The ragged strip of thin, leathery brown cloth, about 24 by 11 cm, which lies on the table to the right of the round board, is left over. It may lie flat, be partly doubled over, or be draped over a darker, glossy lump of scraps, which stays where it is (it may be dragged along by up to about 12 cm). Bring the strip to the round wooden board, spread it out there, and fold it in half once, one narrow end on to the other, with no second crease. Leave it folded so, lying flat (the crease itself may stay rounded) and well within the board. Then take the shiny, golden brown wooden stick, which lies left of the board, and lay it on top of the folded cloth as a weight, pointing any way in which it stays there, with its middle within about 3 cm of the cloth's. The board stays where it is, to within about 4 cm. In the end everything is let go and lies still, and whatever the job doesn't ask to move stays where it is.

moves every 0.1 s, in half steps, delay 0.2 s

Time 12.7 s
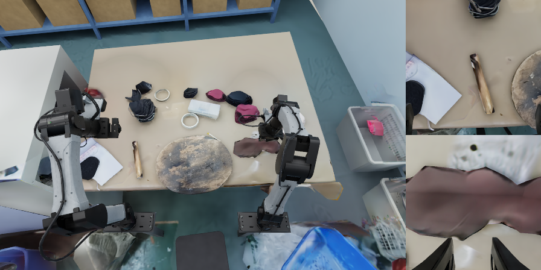C561 R564726365485599501599515498032 L409669348501588547600500498098

R391508494497536479500
R421506499499534484500
R444508505500530486500
R478506513500522490500
R495508515499516492500
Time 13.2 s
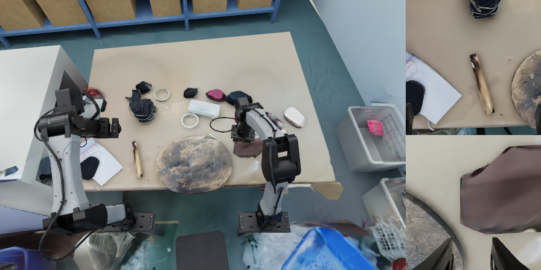C561 R539727362496600499599504485032 L409669348501588547600500498098

R504510515499510494500
R504510513499506496500
R502510512
R502510512
R503508509
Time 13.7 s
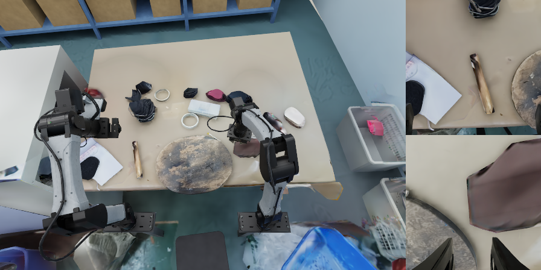C561 R537727363499600501597502477032 L409669348501588547600500498098

R503504507
R501500504
hold
hold
hold
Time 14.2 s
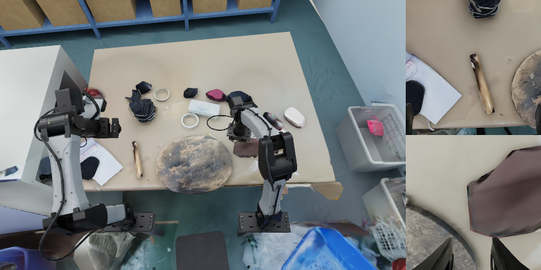C561 R537728364500600500597500477032 L409669348501588547600500498098

R500522500
R500542500
R501562494
R503576480494500499500
R504570476492500499500
R504556478492500499500
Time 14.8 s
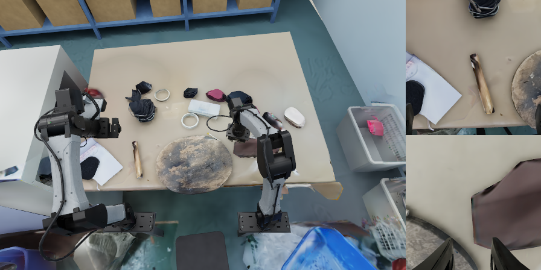C561 R536733366499600503597501477032 L409669348501588547600500498098

R503546482494500499500
R503542482
R503534480
R504524478494500499500
R503518482
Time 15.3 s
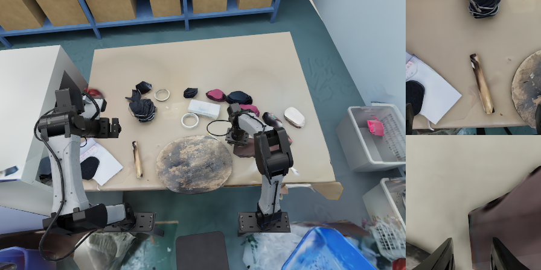C561 R536742366499600502597501477032 L409669348501588547600500498098

R503516482
R503516482
R503516482
R500510486
R500508488
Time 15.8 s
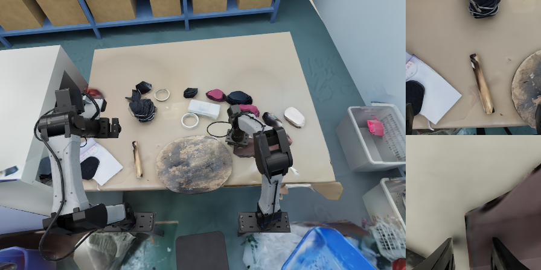C561 R537743365500600501597501477032 L409669348501588547600500498098

R502506488
R502506490
R502506490
R502506490
R500506490
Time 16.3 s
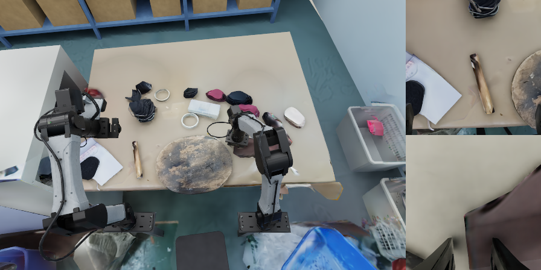C561 R537744365500600501597501477032 L409669348501588547600500498098

R500506490
R502504490
R502504490
R502504490
R502504490
R502504490496500499469
R502506490496500499469
R495508491495500503488
R495506495495500503493
R495506495498500502493
R494506497498500502493
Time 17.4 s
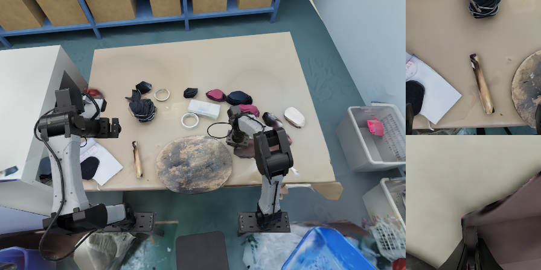C561 R537743364502600501597499477009 L409669348501588547600500498098

R497506495
R496504497
R496504497
R496504499
R496504499
R496504499
R496504499
R496504497
R496504497
R496504497
R496504497
R496502497
R496502497
R492486497496498513493
R487470494496498524493
R475442490493496543493
R465414488493492558493
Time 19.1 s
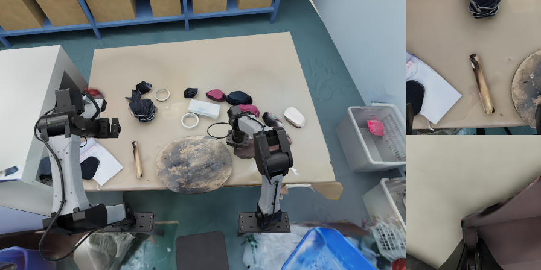C561 R537744364500600500597500476009 L409669348501588547600500498098

R445380489499490565493
R426346504512488563493
R400336504523486557493
R377342494526486553493
R363382471522488536493
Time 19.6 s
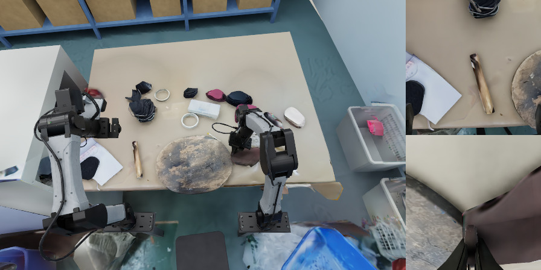C561 R531734354471594482593524473009 L409669348501588547600500498098

R356416462520492524493
R356448464517500509493
R362470467512506500493
R365488484511510492493
R370502501510514486493
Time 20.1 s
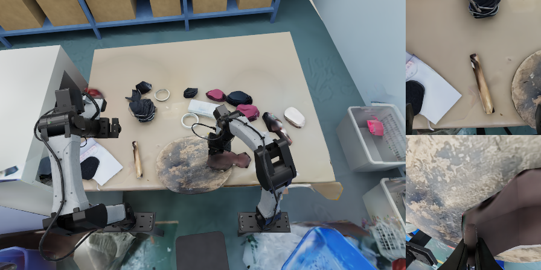C561 R502722345457589484590541486009 L409669348501588547600500498098

R375514522513514482493
R377510533519516483493
R389506536525514474493
R399504536530512466493
R409506538531512460493
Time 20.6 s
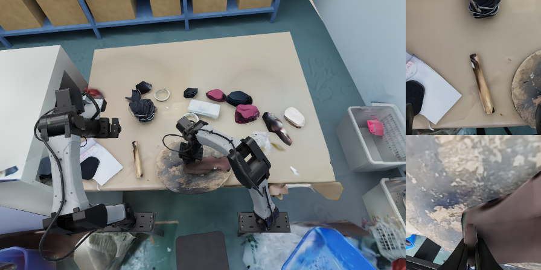C561 R474731339468593481594530486009 L409669348501588547600500498098

R412510540533512461493
R426504545533510469493
R440494545534508479493
R460484544530506491493
R482486538523506496493
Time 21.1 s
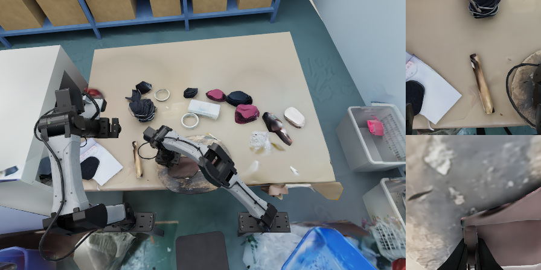C561 R456739338496599488599502485009 L409669348501588547600500498098

R493484533518504501493
R495484532516502501493
R497482530516500501493
R497482532516500503493
R498484526514500502493
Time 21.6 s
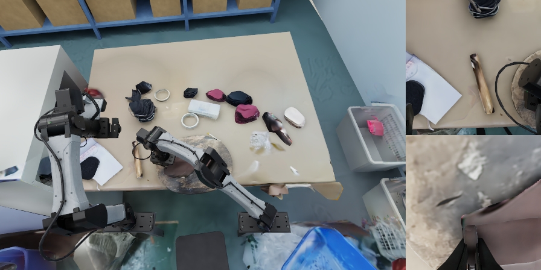C561 R453740339500600492599499483009 L409669348501588547600500498098

R498484522510500502493
R500484514508500501493
R497486508
R498488502
R498488500
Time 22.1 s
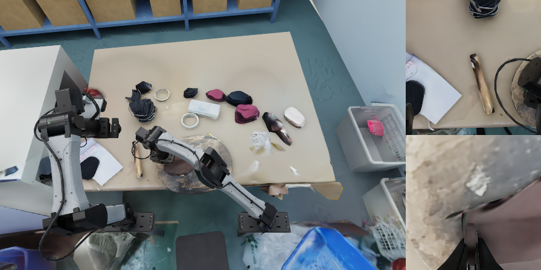C561 R453739342500600499599499483009 L409669348501588547600500498098

R496488499
R496490497
R496490497
R496490497
R496490497
R496490497
R498490500
R498490500
R496492497
R496492497
R498492500
R498492500
R500494500
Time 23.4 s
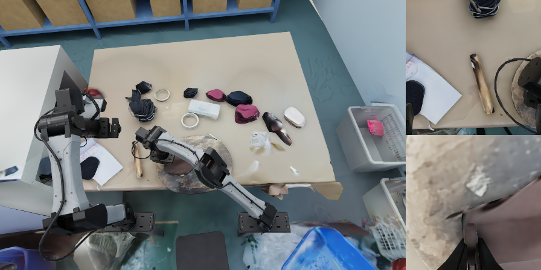C561 R453739342500600499599500483009 L409669348501588547600500498098

hold
hold
hold
R500504498
R502504500
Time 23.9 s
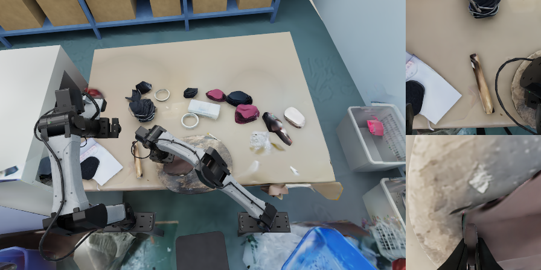C561 R453738342499600499599501483009 L409669348501588547600500498098

R502504500
R502504500
hold
R500504498
R504482499495500503493
R508460499493498507493
R520426499490496527493
R532396503490494547493
R555382501489492557493
R570390493489488557493
R582424483487482553493
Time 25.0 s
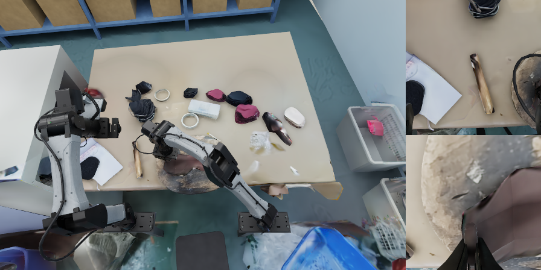C561 R456727343483598497597516484009 L409669348501588547600500498098

R589450476486478548493
R597470475488476547493
R599478478492476547493
R599490478498476546493
R597502479501476545493
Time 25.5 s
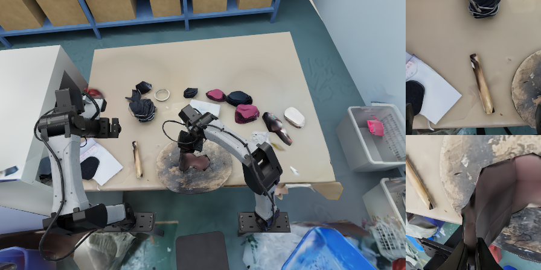C561 R477711344450586493586549488009 L409669348501588547600500498098

R593522479503476541493
R588538482506478539493
R574552482506480535493
R561558484507480532493
R545562485508482526493
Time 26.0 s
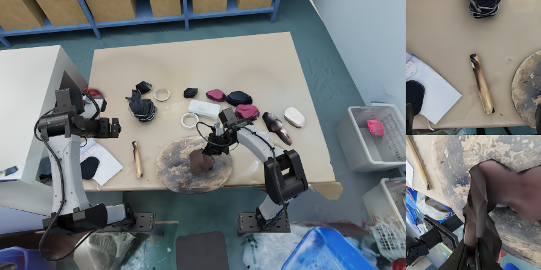C561 R500715343431572490573569494009 L409669348501588547600500498098

R538570488507484521493
R529574484502488514493
R521572485500490510493
R509548485499492508493
R502532486493494505493
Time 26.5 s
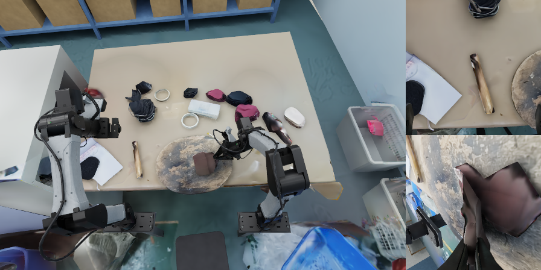C561 R511726343424564491564577505009 L409669348501588547600500498098

R500520488491496505493
R498518489491498505493
R498518489489500504493
R500518490489500504493
R499514492491500503493
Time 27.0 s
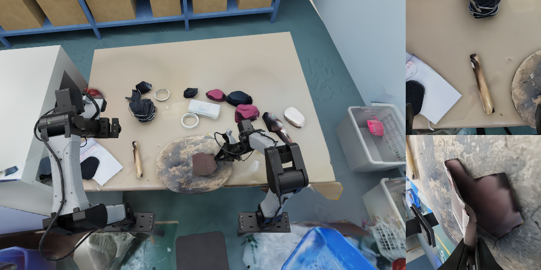C561 R512729342423563491563577508009 L409669348501588547600500498098

R499508494
R499504496
hold
hold
hold
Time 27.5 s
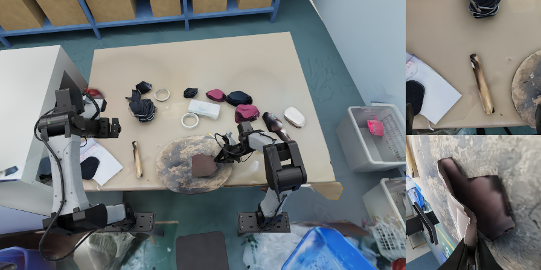C561 R511731341422562488562579505009 L409669348501588547600500498098

hold
hold
R500500500500500500523
R500500500500500500523
R500500500500500500516
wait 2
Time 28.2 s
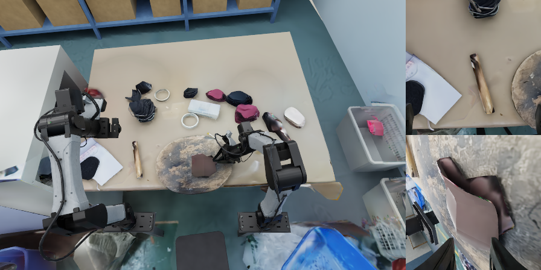C561 R511731341422562488562579505030 L409669348501588547600500498098

hold
hold
hold
hold
hold
